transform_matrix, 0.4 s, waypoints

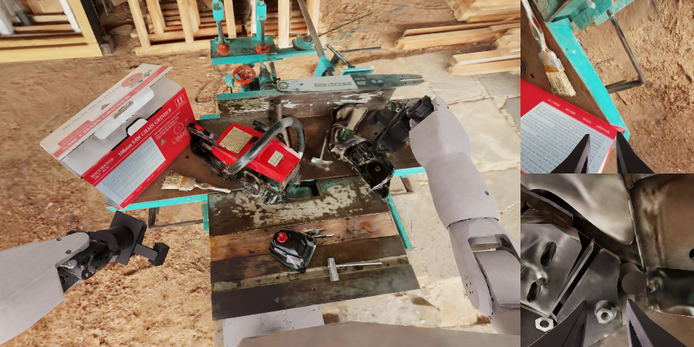R 616 -427 45, 15 15 -98, 71 -70 0, 32. L 390 328 154, 46 -9 -88, -76 48 -44, 21. Base. Head -8 61. Camera 168 54 788, 47 -6 -88, -13 -99 0
right matrix: 0.688 0.710 0.151 0.616 0.694 -0.704 0.152 -0.427 0.214 0.000 -0.977 0.045; gripper: 0.032
left matrix: -0.466 -0.757 0.458 0.390 -0.871 0.485 -0.086 0.328 -0.157 -0.439 -0.885 0.154; gripper: 0.021
base: 0.000 0.000 0.000
head: -0.141 1.070

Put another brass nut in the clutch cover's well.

right matrix: 0.690 0.709 0.148 0.616 0.692 -0.706 0.152 -0.427 0.212 -0.003 -0.977 0.044; gripper: 0.000
left matrix: -0.464 -0.758 0.459 0.391 -0.871 0.485 -0.080 0.328 -0.162 -0.437 -0.885 0.154; gripper: 0.022
base: 0.000 0.000 0.001
head: -0.141 1.072
